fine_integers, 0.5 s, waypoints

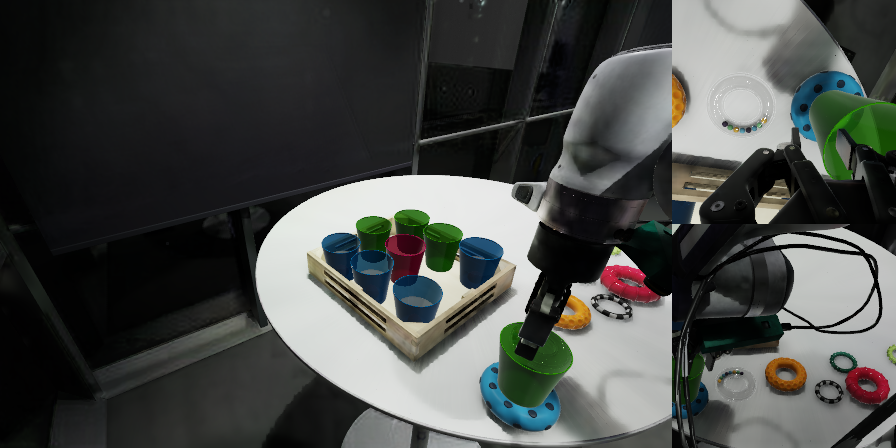R 435 191 83, -2 14 -99, -37 92 14, 40. Camera 286 563 448, 76 -42 -49, -51 -86 -4
43483,19087,8257,-5891,30655,2241,3968

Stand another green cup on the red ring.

42717,17987,14324,-5925,30652,2158,4037
